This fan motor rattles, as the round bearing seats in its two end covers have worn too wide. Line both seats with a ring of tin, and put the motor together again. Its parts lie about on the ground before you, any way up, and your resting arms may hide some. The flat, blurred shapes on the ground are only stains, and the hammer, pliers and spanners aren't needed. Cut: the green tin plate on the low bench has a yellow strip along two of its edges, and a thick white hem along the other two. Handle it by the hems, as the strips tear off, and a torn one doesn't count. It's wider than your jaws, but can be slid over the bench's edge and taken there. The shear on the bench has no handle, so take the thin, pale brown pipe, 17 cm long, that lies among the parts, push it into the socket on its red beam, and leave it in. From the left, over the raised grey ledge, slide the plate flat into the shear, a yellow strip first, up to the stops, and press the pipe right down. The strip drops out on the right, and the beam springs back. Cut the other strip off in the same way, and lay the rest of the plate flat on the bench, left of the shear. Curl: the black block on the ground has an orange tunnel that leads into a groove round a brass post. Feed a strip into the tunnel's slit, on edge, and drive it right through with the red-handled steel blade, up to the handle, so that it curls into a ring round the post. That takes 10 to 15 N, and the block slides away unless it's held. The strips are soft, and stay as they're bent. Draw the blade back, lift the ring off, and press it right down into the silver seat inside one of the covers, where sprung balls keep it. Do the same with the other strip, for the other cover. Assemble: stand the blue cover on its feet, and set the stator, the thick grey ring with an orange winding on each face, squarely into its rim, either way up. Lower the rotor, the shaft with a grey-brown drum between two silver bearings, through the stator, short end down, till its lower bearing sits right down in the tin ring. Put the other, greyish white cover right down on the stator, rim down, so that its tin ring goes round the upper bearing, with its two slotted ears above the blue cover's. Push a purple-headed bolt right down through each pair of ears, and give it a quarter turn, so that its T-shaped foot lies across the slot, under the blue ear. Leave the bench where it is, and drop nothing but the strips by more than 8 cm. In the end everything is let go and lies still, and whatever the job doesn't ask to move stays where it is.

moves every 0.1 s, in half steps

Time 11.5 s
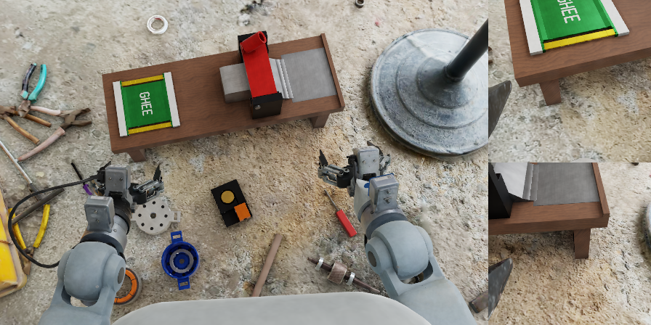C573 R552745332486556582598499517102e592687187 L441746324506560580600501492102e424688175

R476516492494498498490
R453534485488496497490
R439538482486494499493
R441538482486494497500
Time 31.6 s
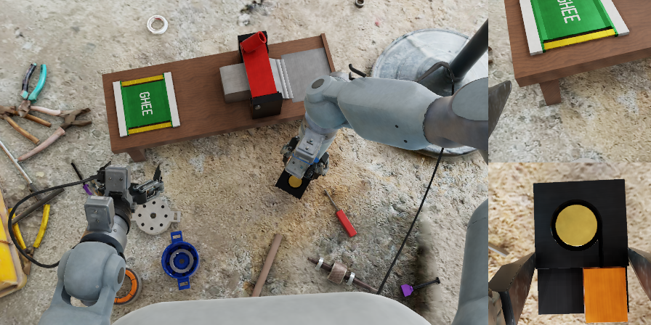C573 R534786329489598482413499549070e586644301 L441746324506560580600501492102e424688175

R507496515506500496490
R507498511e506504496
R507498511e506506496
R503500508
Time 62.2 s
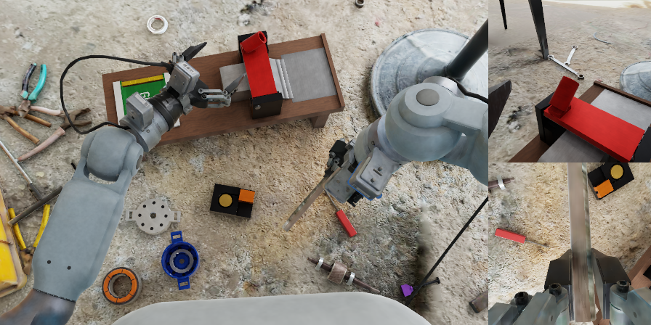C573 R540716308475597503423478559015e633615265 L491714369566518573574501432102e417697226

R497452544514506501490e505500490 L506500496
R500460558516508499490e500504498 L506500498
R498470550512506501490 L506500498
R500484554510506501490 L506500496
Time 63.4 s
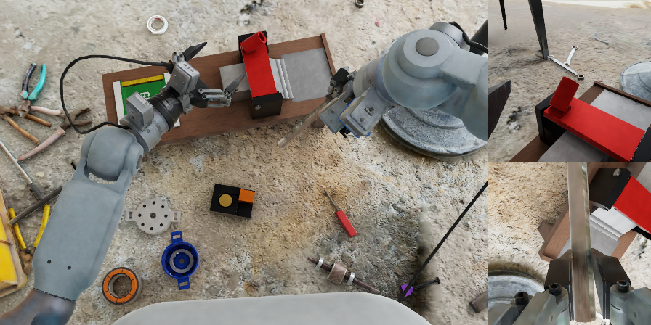C573 R540708344477593529430464562015e628616272 L492714369566517573574501432102e417697226

R500498576512508501490 L506500496
R503500544506506498490 L504502496
R501500546508506499490 L504502496
R501500562510506501490 L506502496
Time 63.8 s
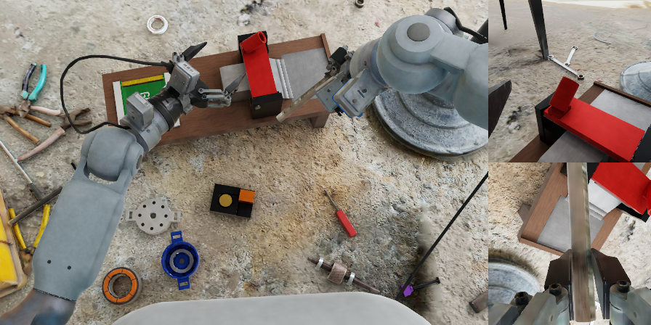C573 R541708355479591536433460562015e626617276 L492714369566517573574501432102e417697226

R503500574512506501490 L506502498
R503500546508504499490 L504502496
R501500544506506498490 L504502496
R501500562510506501490 L506500498
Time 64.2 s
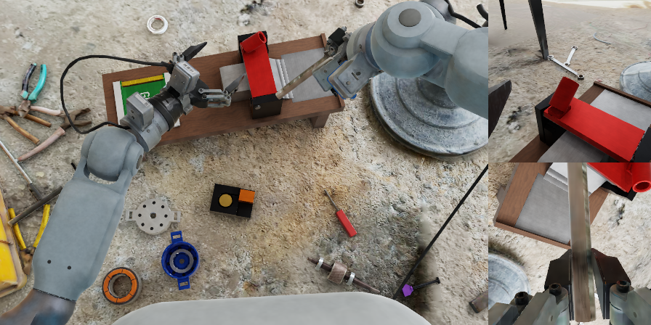C573 R541708367481588543435456562015e623618280 L492714369566517573574501432102e417697226

R502498576512508501490e480520523 L506500496
R505500544506506498490e487516513 L504502496
R499500544508504501490 L504502498
R499498562510506501490 L504502498
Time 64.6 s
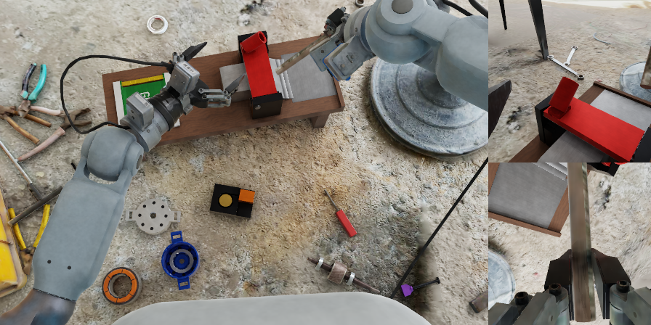C573 R542707378483585549437452561015e619621284 L492714369566517573574501432102e417697226

R503498574512508499490 L504502496
R503498548508506499490 L504500496
R503502542506506500490 L506500498
R500500550508506501490 L504500498
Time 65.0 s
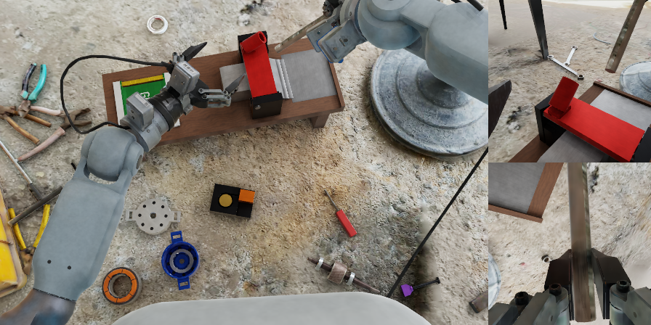C573 R542707389485582555440448561015e615622288 L492714369566517573574501432102e417697226

R500498550510504499490 L504502496
R501500542508504499490 L504500496
R500502530 L504500498
R493506516 L504502498
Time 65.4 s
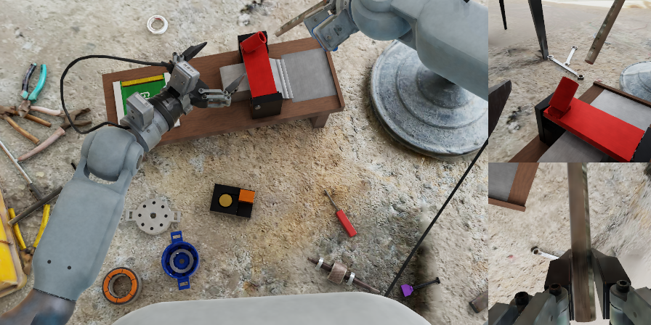C573 R542708396487580559441446560015e612624291 L492714369566517573574501432102e417697226

R487508509e492516505 L504502496
R486510505502500500490e492518505 L504500496
R486510503 L504500498
R486510503 L504502498
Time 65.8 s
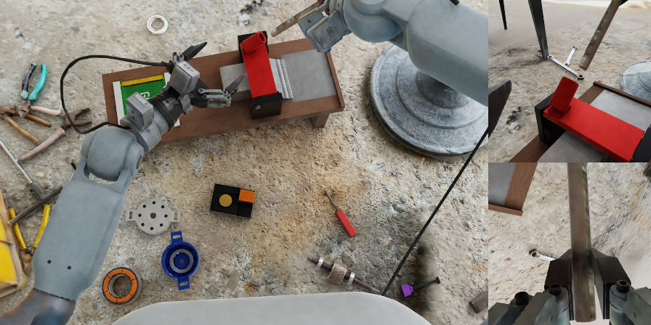C573 R540710397487580559441446560015e610626292 L492714369566517573574501432102e417697226

R486508505 L504502496
R490508505502502500490 L504502496
R494504504 L504500498
R496502500 L504502498
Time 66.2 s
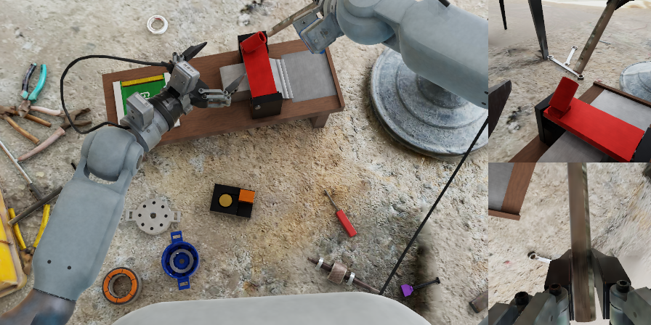C573 R538711397487579560441446560015e609627293 L492714369566517573574501432102e417697226

L504502496
L504502496
L504502498
L504502498
L504502496
L504500496
L504500498
L504502498
L504502498
L504502496
L504500496
L504500498
L504502498
L504502498
L504500496
L504500496
L504500498
L504502498
L504502498
L504502498
L504502498
L504502498
L504500498
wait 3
R492506499
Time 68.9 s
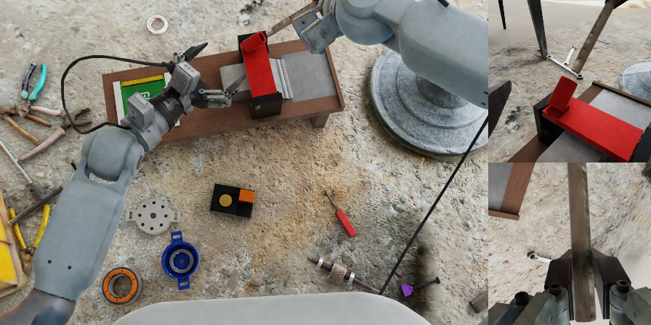C573 R538711397487579560442445560015e609627293 L492714369567518572573501432102e417697226

R486510499
R490510497
R496508500
R494508500
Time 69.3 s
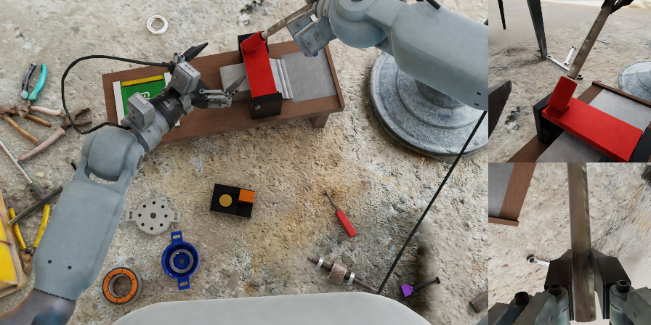C573 R535713397487579560441445560015e607628294 L492714369567517572573501432102e417697226

R492510497
R492510497
R492510499
R490510499
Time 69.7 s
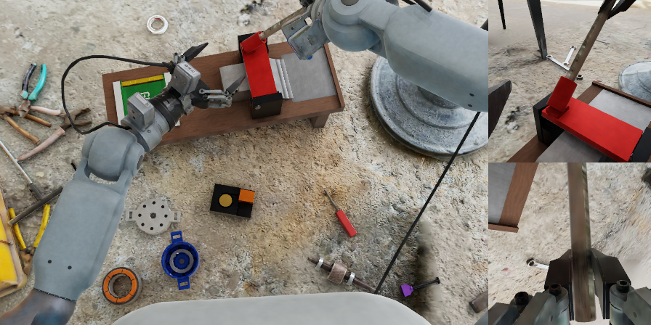C573 R533714397487579560441445560015e606629294 L492714369567517572573501432102e417697226

R496506500
hold
hold
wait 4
R492508497
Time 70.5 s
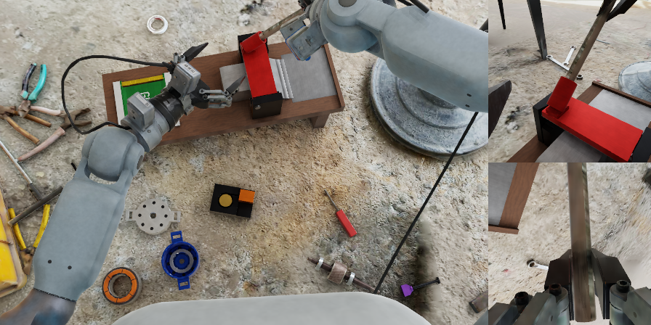C573 R533715397488579560442445560015e605629295 L492714369567517572573501432102e417697226

R484514497
R478518494
R484516497
R488512497
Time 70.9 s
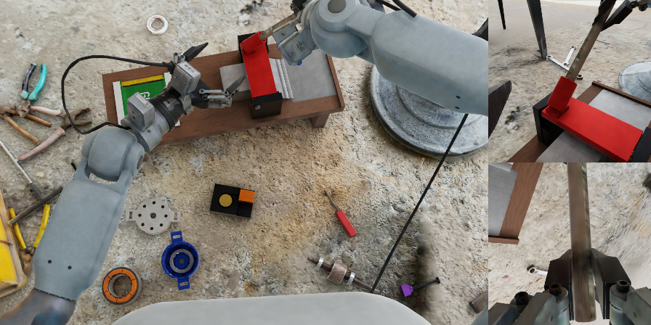C573 R529718396487579560441445560015e603631296 L492714369567517572573501432102e417697226

R494506498
R492506497
R490508499
R486510497
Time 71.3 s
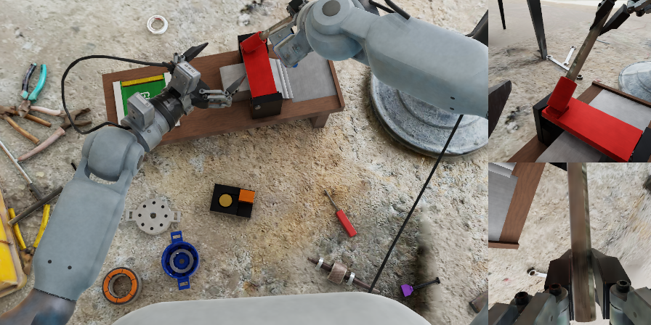C573 R527719395487579560442445560015e602632297 L492714369567517572573501432102e417697226

R490510497
R494506500
R498502500
R496502498
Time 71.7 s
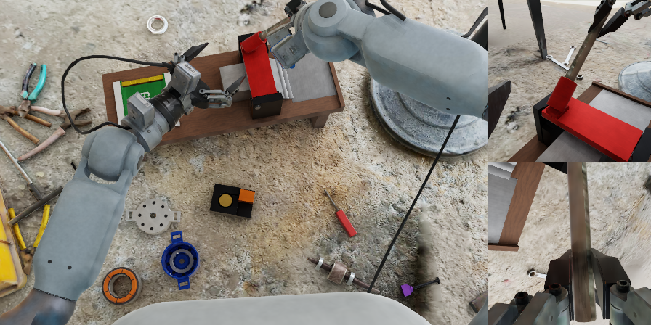C573 R527720396488579560442445560015e601632297 L492714369567517572573501432102e416697227

R496502498
R498502498
R498502498
R496502498
R498502498
R498502498
R496502498
R498502498
R498502498
R496502498
R498502498
R498502498
R496502498
R498502498
R498502498
R498502498
R498502498
R498502498
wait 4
L490506499505504516490
L480514499510508531490
L474512500513508535492
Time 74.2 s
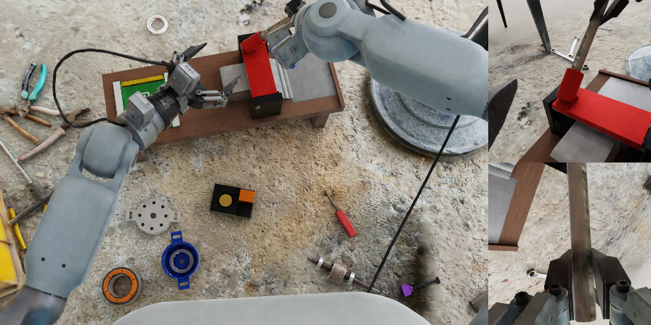C573 R527720396488579560442445560015e601632297 L489716368566524571570515430093e412695228

L476514498513510535500
L478514496511510537500
L476514498511510537500
L478512498513512535500
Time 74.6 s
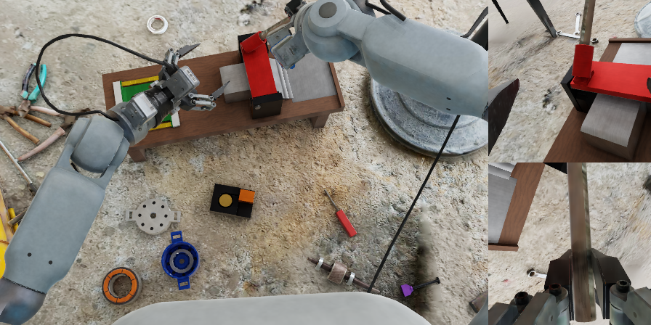C573 R527720396488579560442445560015e601632297 L485718368564535569558538428092e404690231

L476514498511512535500
L476514498512514533500
L476514498512516533500
L474516498510516535500
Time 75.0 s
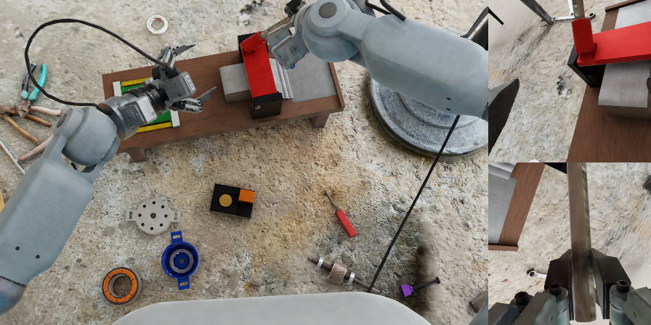C573 R527720396488579560442445560015e601632297 L480721368561545566538556427092e398684235

L474516498510516535500
L476512500510516535500
L476514498510518533500
L476512498510520533500
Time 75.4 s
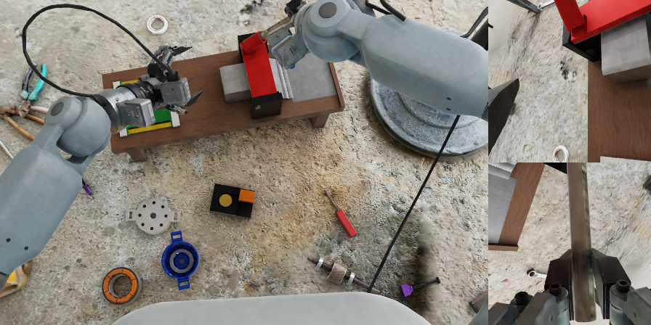C573 R527720396488579560442445560015e601632297 L475724367557555562513568428092e393679239

L474516500510520533500
L472516502508520531500
L470518500508520531500
L470516500508520533500
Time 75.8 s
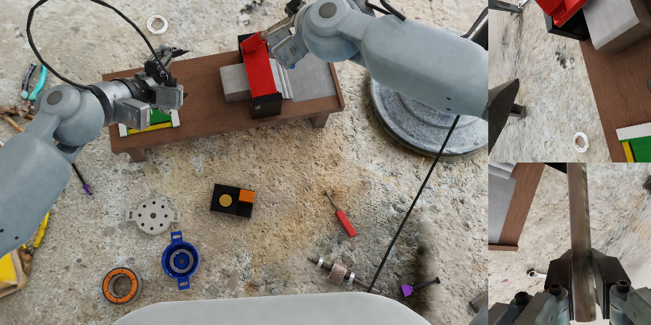C573 R527720396488579560442445560015e601632297 L470727367552564557485572433092e389674243

L472518498508522533500
L472516500508524531500
L470518500506524529500
L470518502504524528500
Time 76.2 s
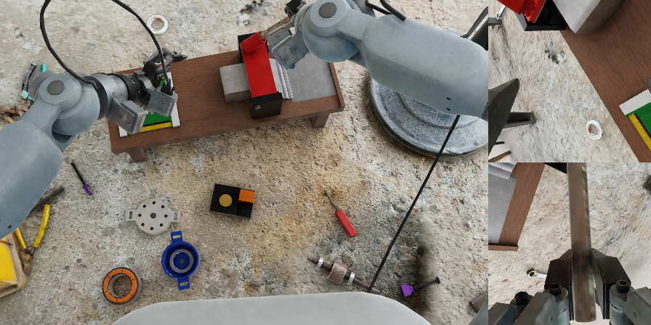C573 R527720396488579560442445560015e601632297 L466730366547572551458570442092e387669248

L468518502504524530500
L468516502506524529500
L470516500504526528500
L468518500502526528500
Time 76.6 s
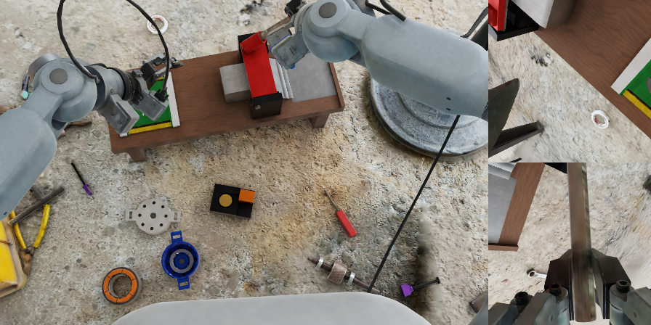C573 R527720396488579560442445560015e601632297 L461733366541579545434560455092e386665252

L470514504504526526500
L470516502504528526500
L472518500502530524500
L472516500500528524500
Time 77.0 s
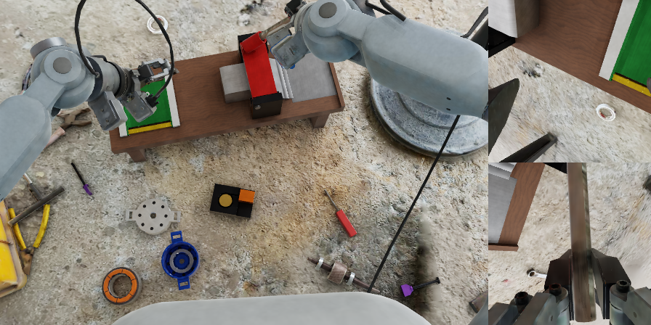C573 R527720396488579560442445560015e601632297 L456736365535585539416547473092e386662257

L470516502500528524500
L472516502500530524500e496462532
L470516500500530524500e492454533
L466516500500530524500
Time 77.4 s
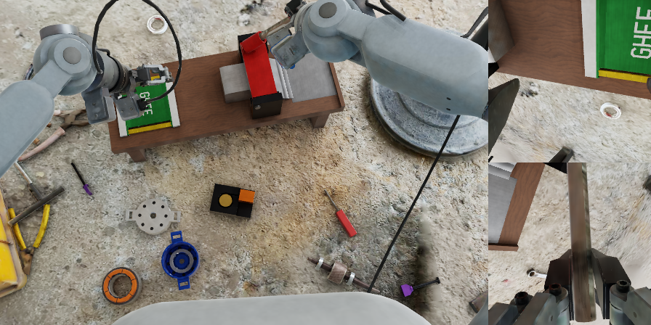C573 R527720396488579560442445560015e601632297 L452739365528591532405531494092e386654264

L466516500499532520500
L470516500497532520500e496404558
L458516503496532524500
L456516503498532524500
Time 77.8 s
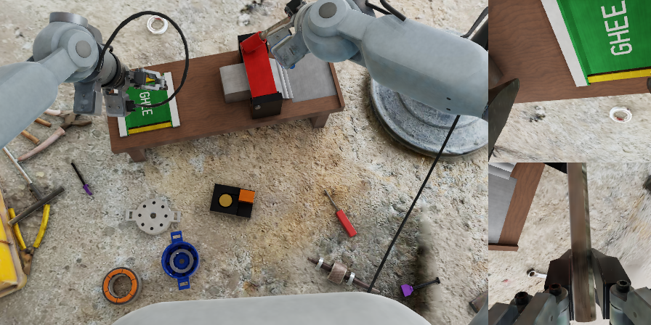C573 R527720396488579560442445560015e601632297 L448743364522594524403519517092e387639274

L460516501498532524500
L462516499496534522500
L462514499495534520500e538428551
L456514503495532520500
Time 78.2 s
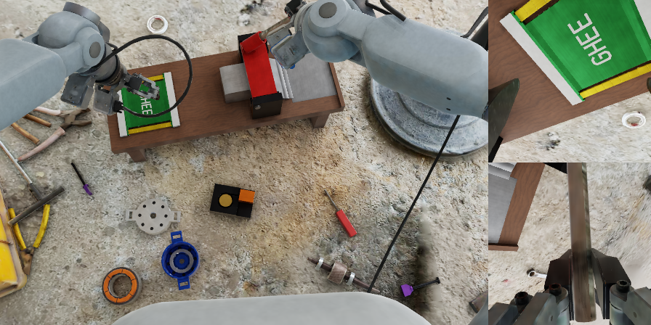C573 R527720396488579560442445560015e601632297 L443746363515597517409507541092e393625284

L458514503495532518500
L464516501493532518500e547464540
L464514501493534518500e553462542
L460512505493536518500
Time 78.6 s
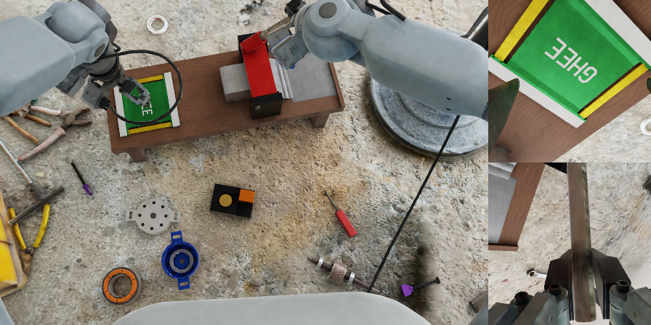C573 R527720396488579560442445560015e601632297 L437749362507599508423500563092e403619292

L458512503493534516500
L464514503491532513500
L466514504489532511500e564486533
L468512506491530509500e562488531
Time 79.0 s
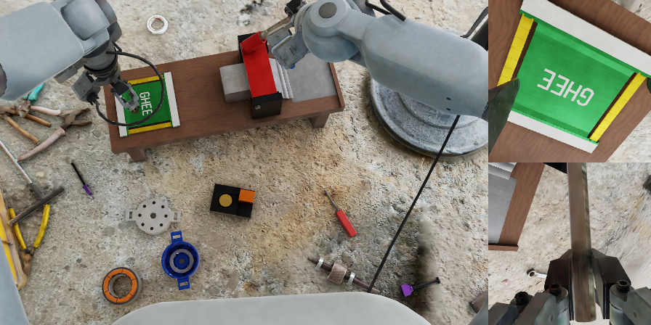C573 R527720396488579560442445560015e601632297 L433752362501600500441501581092e413617297

L462508505493526512500
L468506504495520510500
L484506503498512506500
L486506499496512504500
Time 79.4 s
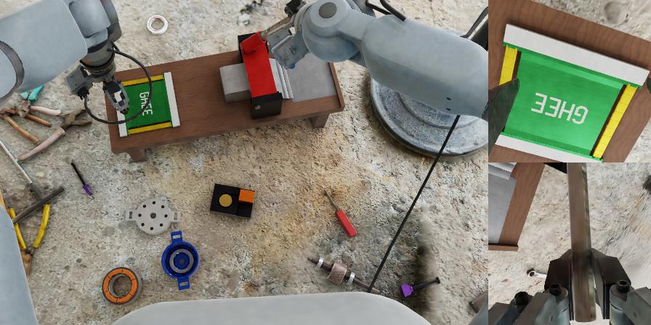C573 R527720396488579560442445560015e601632297 L428753362496600497453501588092e419617300

L484508499494516506500
L482508501496518506500
L484508501496516506500
L486504499496508504500
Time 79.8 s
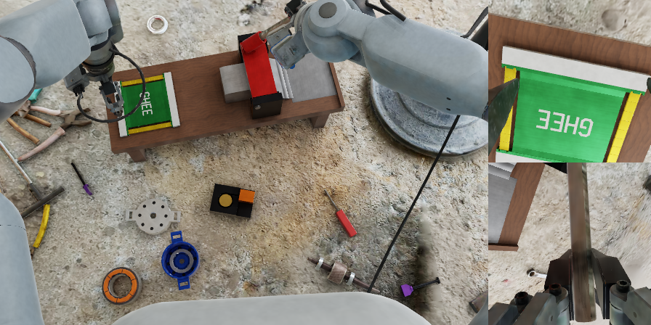C573 R527720396488579560442445560015e601632297 L426755362492599494463503593092e423619301

L494502502
L494502502
hold
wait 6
L500516500
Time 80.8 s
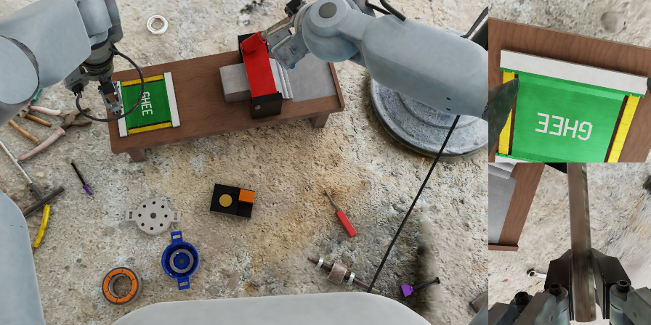C573 R527720396488579560442445560015e601632297 L425755362492599494463503593092e423620301

L500530498
L502532496
L502518500
L502512504
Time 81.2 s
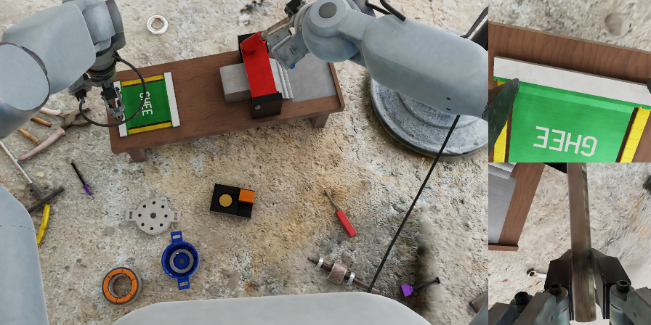C573 R527720396488579560442445560015e601632297 L425760361491599493464503593092e425625302

L504514504
L504516502
L504510502
L504508502
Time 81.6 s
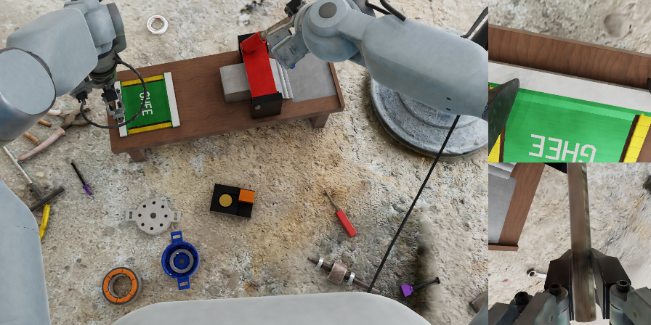C573 R527720396488579560442445560015e601632297 L424763361491599493464503593092e425627301

L506510502e492514495
L506512502e492518495
L510512503
L506506502
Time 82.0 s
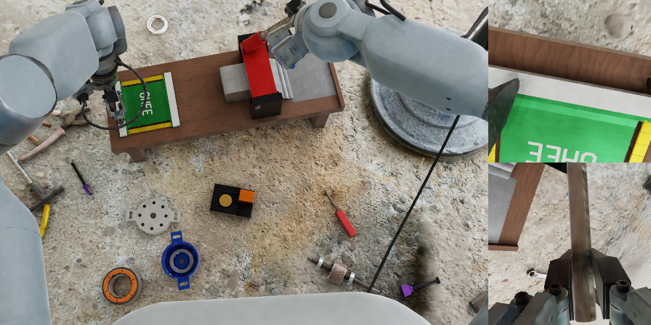C573 R527720396488579560442445560015e601632297 L424765361491599493464503593092e425630301

L508502503
L508502503
L508502501
L508502501
L508502501
L508502501
L508502501
L513502511502514498500
L518500521502530498500
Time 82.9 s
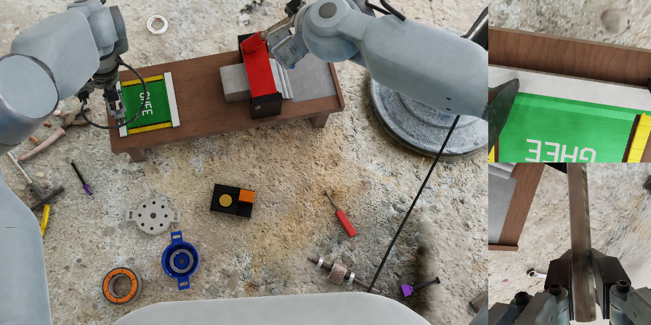C573 R527720396488579560442445560015e601632297 L425765363491599495471502596092e426630301

L520502522500534500500
L519502519498534500500
L521502520500534500500
L523502520500534500500
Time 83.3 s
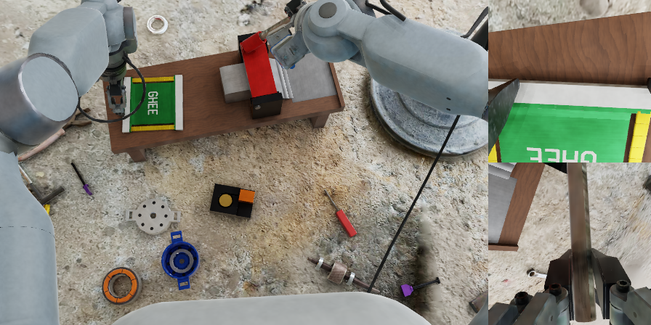C573 R527720396488579560442445560015e601632297 L428765367489599497496503600092e431632302

L527502516500534498500
L527502514500534498500e508508501
L525500512500534500500e506506500
L539502513500532496500
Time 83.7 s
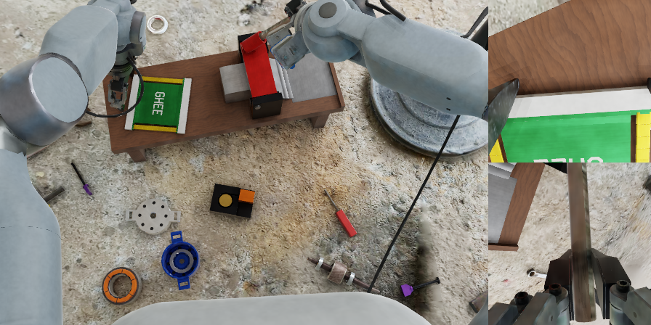C573 R527720396488579560442445560015e601632297 L431765370487599500522503598092e433633303

L543502511500534496500
L539502509498534496500
L532502504498534498500
L532502506500534500500
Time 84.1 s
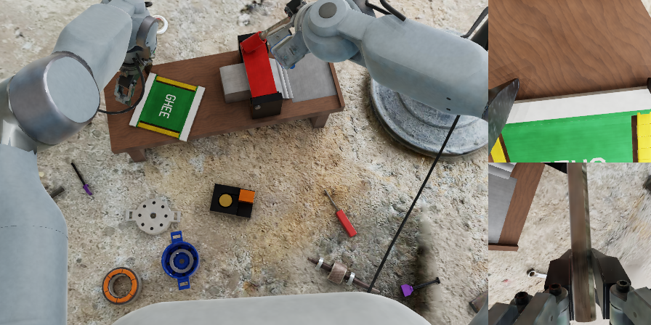C573 R527720396488579560442445560015e601632297 L437765373489599502546503589092e437633303

L534502500500534500500
L536502497498536498500e500492502
L535502492498536498500e498490502
L547504493498532494500
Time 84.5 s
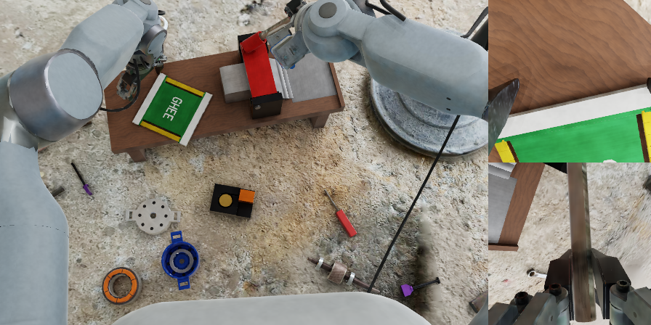C573 R527720396488579560442445560015e601632297 L441764374489599506567503574092e438630304

L549504488498534496500
L541508483498536498500
L534506480496536500500
L529504482498534500500
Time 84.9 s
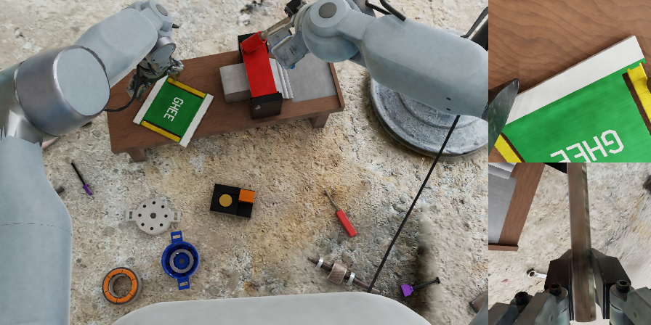C573 R527720396488579560442445560015e601632297 L448765372491599508584503554092e441627305

L521502489498520500500e526482504
L515502487498516500500e530482504
L515500491500522500500
L513500487500520500500
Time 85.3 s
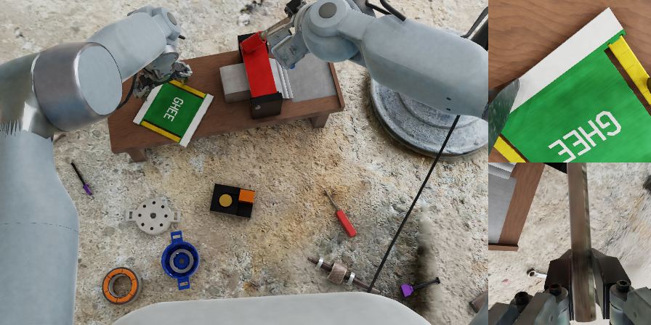C573 R527720396488579560442445560015e601632297 L452765371493599509591503541092e445624305

L511502489498512500500
L509502489498508500500
L509502489500508500500e522486502
L511502483500508500500e526482502
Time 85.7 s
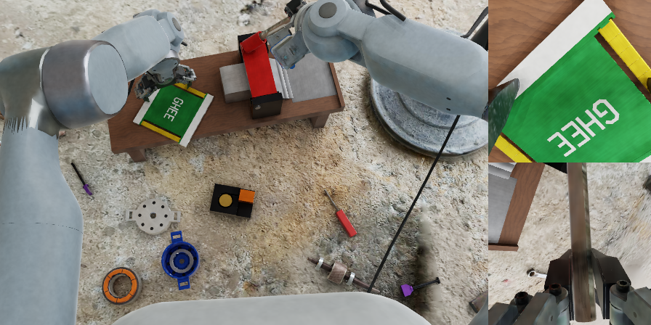C573 R527720396488579560442445560015e601632297 L454765369493599509594503535092e447622306

L507500482500508500500
L501502488
L500502494
hold
